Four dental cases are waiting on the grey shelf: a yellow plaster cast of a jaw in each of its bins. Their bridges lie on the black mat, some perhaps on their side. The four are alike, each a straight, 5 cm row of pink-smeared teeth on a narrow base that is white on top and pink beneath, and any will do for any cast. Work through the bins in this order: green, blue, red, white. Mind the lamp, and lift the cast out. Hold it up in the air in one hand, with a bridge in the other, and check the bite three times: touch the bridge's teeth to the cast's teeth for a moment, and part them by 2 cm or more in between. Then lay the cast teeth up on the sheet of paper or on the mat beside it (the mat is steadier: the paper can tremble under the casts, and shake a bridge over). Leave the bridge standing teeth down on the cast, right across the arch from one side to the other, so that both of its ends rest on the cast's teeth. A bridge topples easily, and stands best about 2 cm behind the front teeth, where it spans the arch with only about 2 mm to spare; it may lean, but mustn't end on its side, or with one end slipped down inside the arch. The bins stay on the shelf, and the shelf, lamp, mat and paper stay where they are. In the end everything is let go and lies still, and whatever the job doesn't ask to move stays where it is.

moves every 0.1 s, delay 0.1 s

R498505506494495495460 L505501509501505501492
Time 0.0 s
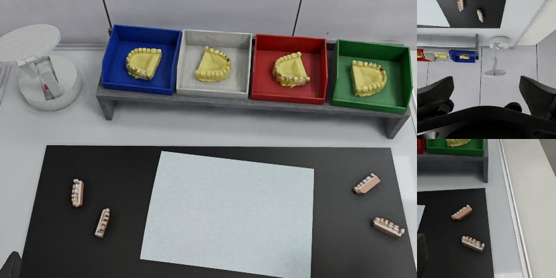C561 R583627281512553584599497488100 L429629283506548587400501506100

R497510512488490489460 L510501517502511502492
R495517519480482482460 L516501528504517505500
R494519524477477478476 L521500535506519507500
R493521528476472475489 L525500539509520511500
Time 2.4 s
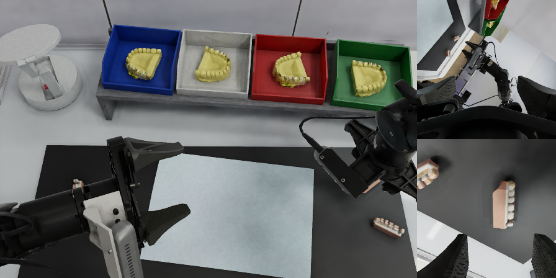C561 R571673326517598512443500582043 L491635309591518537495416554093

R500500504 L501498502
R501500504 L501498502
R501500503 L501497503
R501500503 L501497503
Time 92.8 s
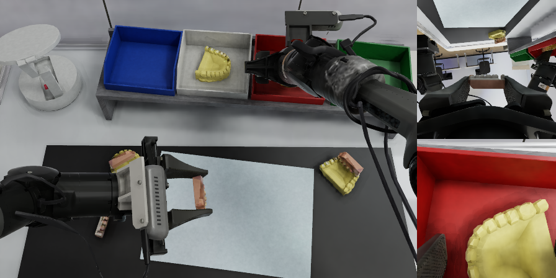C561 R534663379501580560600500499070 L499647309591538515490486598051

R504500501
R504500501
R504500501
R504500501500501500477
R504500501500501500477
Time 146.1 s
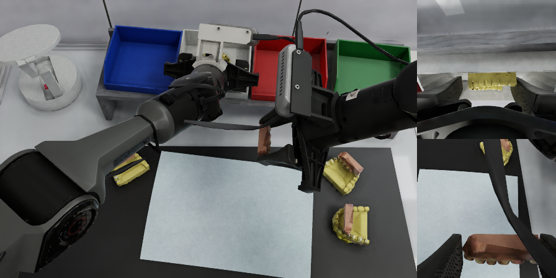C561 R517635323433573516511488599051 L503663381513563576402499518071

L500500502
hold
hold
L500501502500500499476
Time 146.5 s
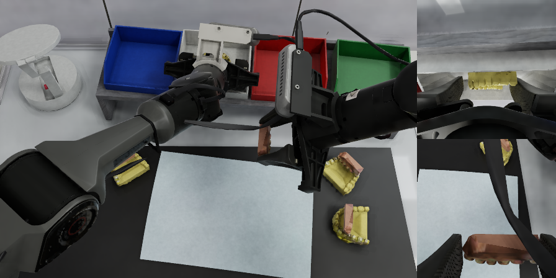C561 R517635323433573516511488599051 L503663381513563577402499518070

L500501502500500499476
L501501501500500499487
L501501501500500499487
L501501501500500499487
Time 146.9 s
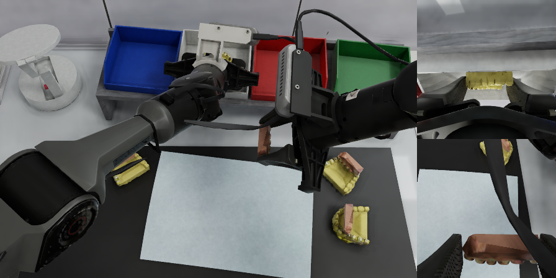C561 R517635323433573516511488599051 L503663381513563577402499518060

L500496501
L500490501
L501481501
L501472500
L498473486498505498490
L498476471496511496490
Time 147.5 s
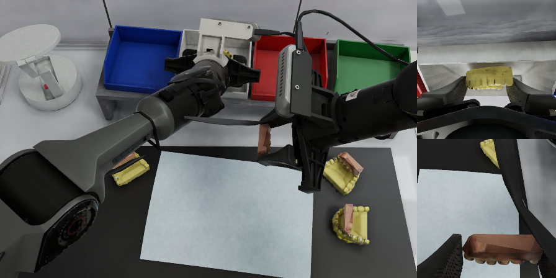C561 R517635323433573516511489599051 L503659380514564575402499519060

L499485454495517493490
L501492443496521492490
L503496434499523491490
L505496428502524490490
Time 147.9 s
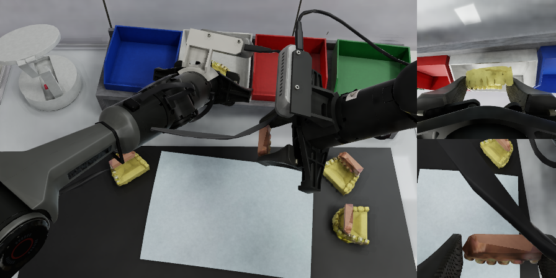C561 R517635323433573516511489599051 L501657362533568566408506539060

L511495425507525491490
L516494422510527492490
L524493422514528496490
L528493424517528499490
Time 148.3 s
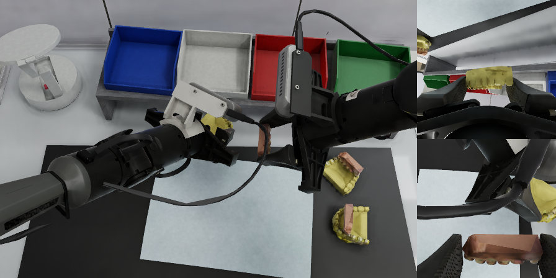C561 R517635323433573516511489599051 L504658337555562556424509565060

L529493434516525500490
L527493443515522500490
L518492466510513499490
L510492484506506498490
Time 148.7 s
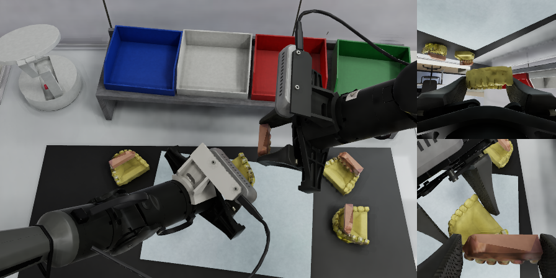C561 R517635323433573516511489599051 L512659317568556548445496583060

L504492496502501497490
L502492499501500497490
L501493499
L501493499
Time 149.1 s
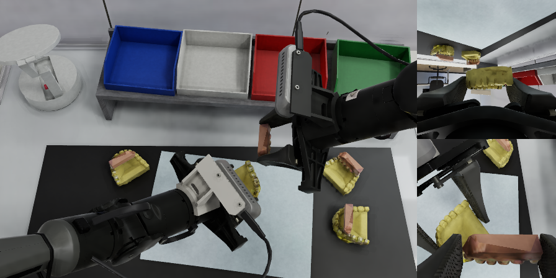C561 R517635323433573516511489599051 L512658316568555548445495584060

L502493499
L501493499
L501494499
L501494499
L501494499
L501494499
L501494499
L501494499
R495509502499502500490 L501494499
R490519504497504501490 L502494499
R488526506496505501490 L501496499
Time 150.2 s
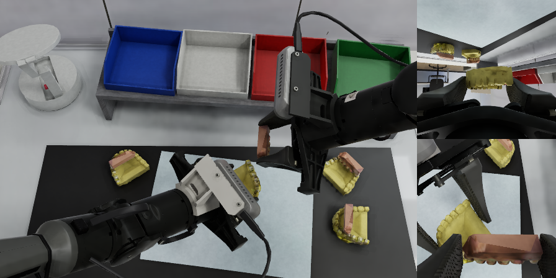C561 R516637322434573516511489599051 L512657316569554548445495584060

R487528508496506501490 L501498499
R492531508498505501490
R497535508499503501490
R500535507
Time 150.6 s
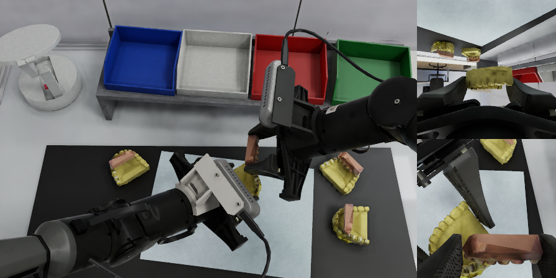C561 R513646323434573516516493598051 L512657316569553548445495584060

R502533507
R502527507
R503524507
R505519506 L501497501501500499489
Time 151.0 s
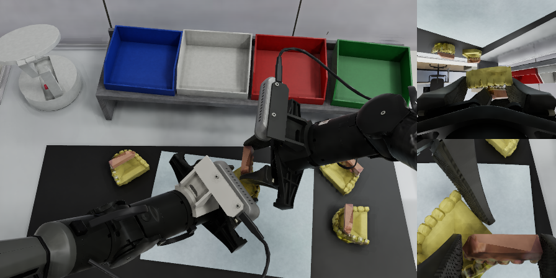C561 R512653324432572516516493599051 L512658315569555548446495584058

R506515505 L503495502501500499489
R507513506500502497490 L504493503502500498489
R507513506500502497490 L504493503
R505489503499502497490 L504493503
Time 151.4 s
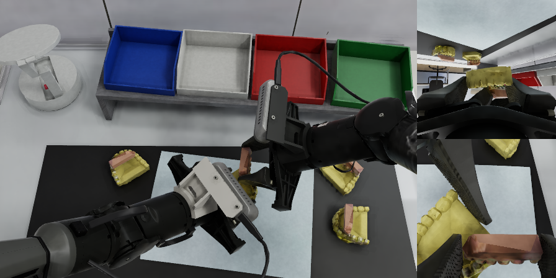C561 R512654324431571516515493599051 L511659315568556548445496583057

R504466501499502497490 L504493503
R502453500500502498490 L504493502
R499447499 L503496502
R498465497 L501498501
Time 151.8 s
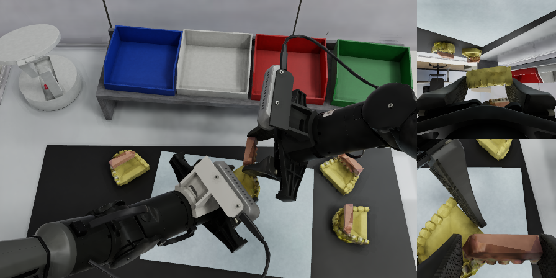C561 R513643324434573518518493598051 L512657316570553548446495584057

R499482498
R501512502
R502532505
R503542506
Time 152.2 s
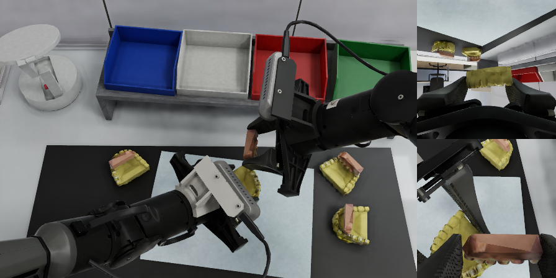C561 R513642323433573516516493598051 L512657316570553548446495584057

R503545508
R504537509
R503531509
R503521507
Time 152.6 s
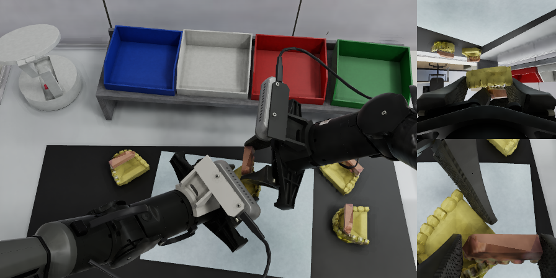C561 R512653323432572515515493599051 L512658316569555548445495584057

R505516506 L502497501
R506513505499502497490 L503494502
R507513505499502497490 L503494502
R505489503499502497490 L503494502
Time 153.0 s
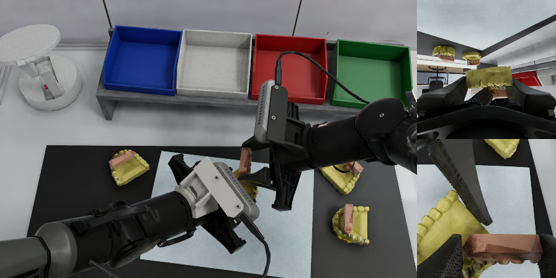C561 R512654324431571516516493599051 L511659315568556548445495584057

R504466501499502497490 L503494502
R502453500500502497490 L503494502
R499448498
R498465497 L499502499
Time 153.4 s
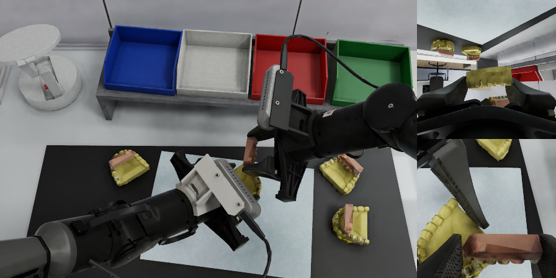C561 R513643324434573518518493598051 L513656316570552549445495584057

R499483499 L498503499
R501512502 L498504499
R502532505 L499504499
R503542506 L499504499
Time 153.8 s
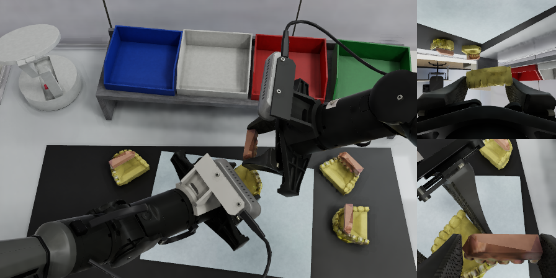C561 R513642323434573516516493598051 L513656316570552549445495584057

R503545508 L498504499
R504537509 L498504499
R503531509 L498504499
R504522507 L499502500
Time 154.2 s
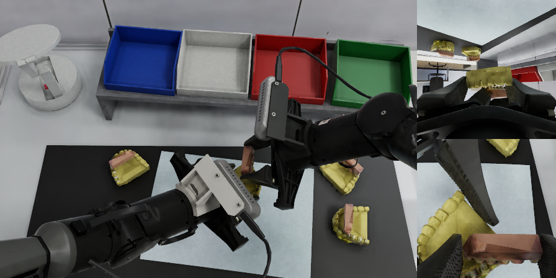C561 R512653323432572516515493599051 L512657316569554548445495584057

R506518506
R507515505499502498490 L502496501
R507514505499502497490 L502495501
R506493503499502497490 L502495501
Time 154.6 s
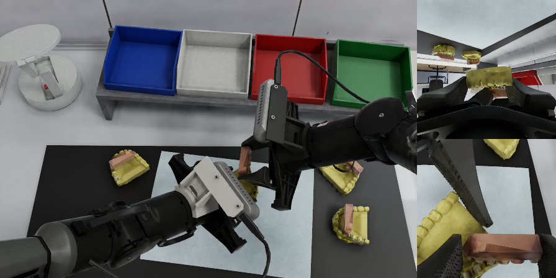C561 R512654324431571516515492599051 L512658316568555548445495583057

R505472501499502497490 L503495501
R504460500499502498490 L502495501
R501454500
R498468499 L499503499
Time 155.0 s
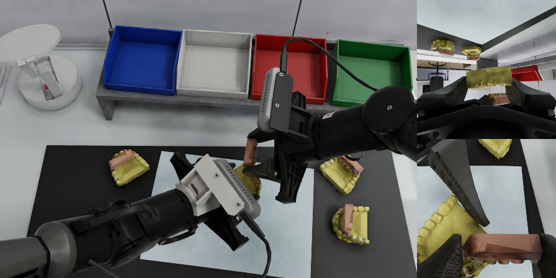C561 R513644324434573518519493598051 L513656316570552549445495584057

R499484499 L499504499
R500494500 L498504499
R499496501 L499505499
R499496502 L499505499
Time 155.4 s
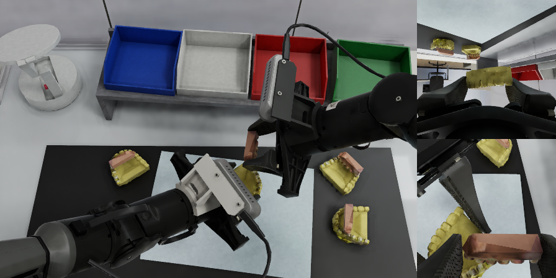C561 R513641324434573517518494598051 L513656316570552549445495584057

R499496502 L499504499
R499496502 L498505499
R499496502 L498505499
R499496502 L498505499
R499496502 L498505499
R499496502 L498505499
R499497501 L498505499
L498504499
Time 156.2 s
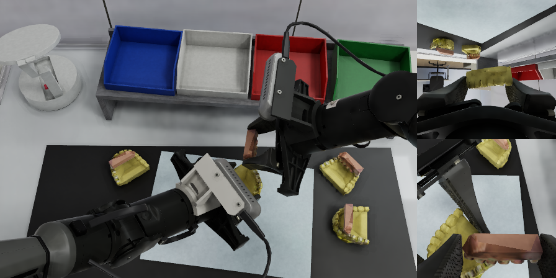C561 R513641324434573517518493598051 L513655316570552549445495584057

L498504499
L499504499
R498502501500501498490 L487510500494492498490
R496505502500502496490 L475517500489484495490
R493509504501504494490 L459525500486475492490
R492512506501506494490 L449528501486469491490
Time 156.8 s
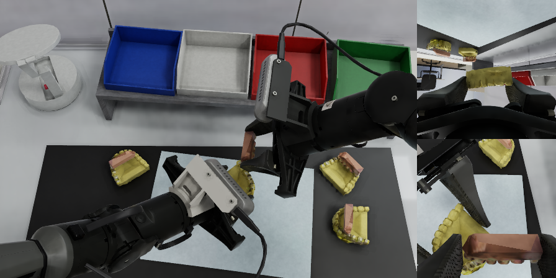C561 R512641323436575517518493598051 L507660316565554553434505575057

R490515509502508493490 L440529501488465492490
R489517509503508493490 L434529501490462495490
R488518510504508493490 L429529499494462500490
R488518510505508494490 L425529498496463504490
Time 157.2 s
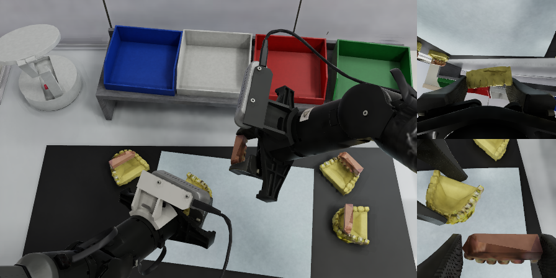C561 R508645324443579523523489597051 L487669316544557569411518542057

R487518510506508495490 L425528495498465509490
R487518509507507495490 L425528493498467512490
R487519508507506496490 L432528490498472515490
R487520507507505497490 L438527489498476516490
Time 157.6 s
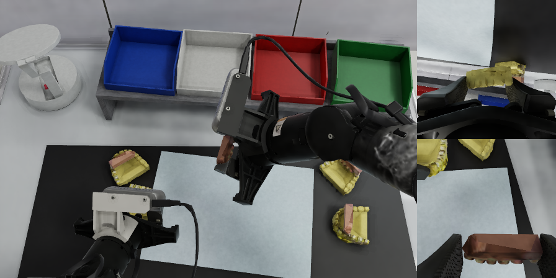C561 R503649326449580532529481594051 L465676315511560579401510506057

R486521506507504498490 L458526492498485512490
R486520505507504499490 L476525495499492507490
R485519504508503500490 L488523496499497503490
R484518504508502501490 L493520497
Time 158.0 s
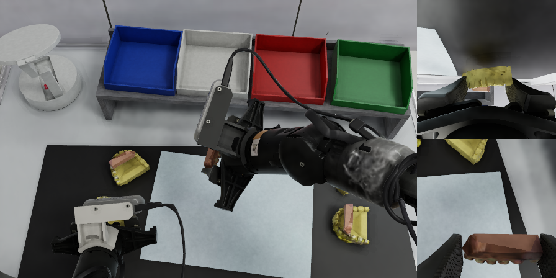C561 R498654327452578540532474591051 L456683314495561579400502492057

R483518503507500503490 L495516497
R482518502506499504490 L495514497
R481517501505498505490 L494511496498500503520
R481517500505498506490 L494511495497500503520
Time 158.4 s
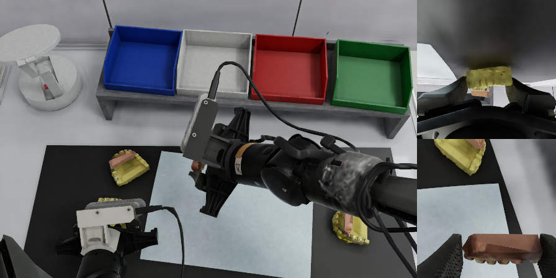C561 R493659328450574545533469589051 L456685315496559581400502493063

R481516498503497507490 L494510494497500503513
R481516497502496508490 L494508494497500503500
R480516496500496509490 L495499492497501502500
R480515495498495511490 L496491490497501502500
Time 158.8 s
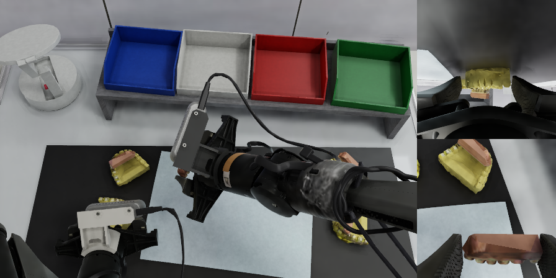C561 R487663328443568546534468589051 L456685315496560580400502493076

R479515493496494511490 L496479487497501503500
R480514492494494512490 L494471484497500503500
R480514490493493511490 L491469489494501499500
R480512491492492511490 L490471497492502495500
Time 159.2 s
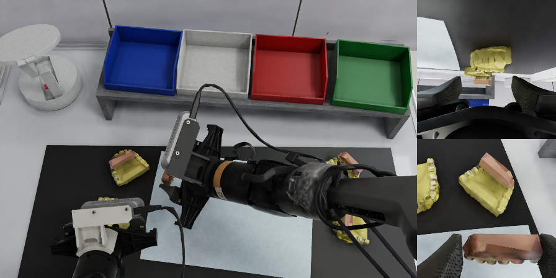C561 R480667326433564539531476592051 L456675312497560580400504493076

R479510490493490511490 L492473506492506491500
R478508489493489511490 L493472511494508489500
R478508487494487510490 L494470513497513490500
R479507485494486509490 L495468513500517492500
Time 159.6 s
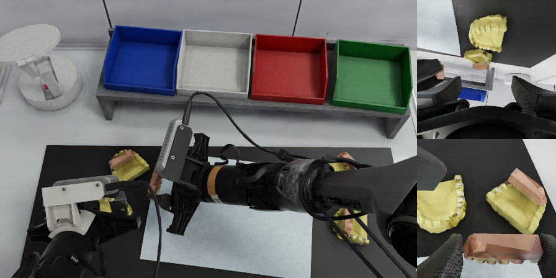C561 R473670322424559527523486596051 L453664316508564577401517497076

R480507484493485508490 L495465512504520496500
R482506484493485508490 L495463510507522499500
R484506484493486507490 L495463506508523504500
R485506484493486506490 L494465503509523507500
